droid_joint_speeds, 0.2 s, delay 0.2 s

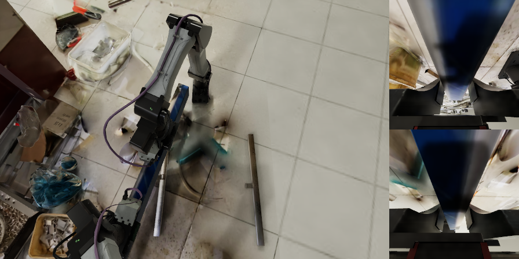R joints 67 102 81 -70 0 -7, 116 -140 105, 0 -2 -100, 96 -27 0, 45. L joints -41 95 72 -68 0 64, 227 246 101, -1 1 -100, -96 27 1, 51. Camera 1 162 886, 2 -37 -93, -100 -5 0

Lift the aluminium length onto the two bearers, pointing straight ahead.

[0.41, 0.00, 0.01, 0.00, 0.00, 0.77, 1.00, -0.09, -0.03, -0.01, -0.02, 0.03, 0.26, 0.88]
